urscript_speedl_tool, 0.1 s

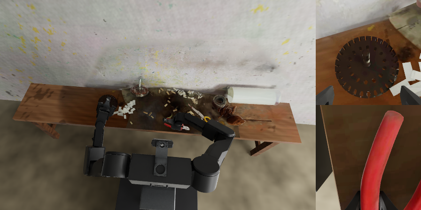R 138 1314 564, -13 99 4, 16 -1 99, 19. L -350 1164 667, -8 59 80, 93 33 -14, 70. Camera 1327, 1 87 50, 100 -1 0

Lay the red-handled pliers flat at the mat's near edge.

speedl(in_tool([0.000, 0.000, 0.000, 0.00, 0.00, 0.00]), a=5) # right
rq_move(150) # right
speedl(in_tool([0.000, 0.000, 0.000, 0.00, 0.00, 0.00]), a=5) # left
rq_move(77) # left
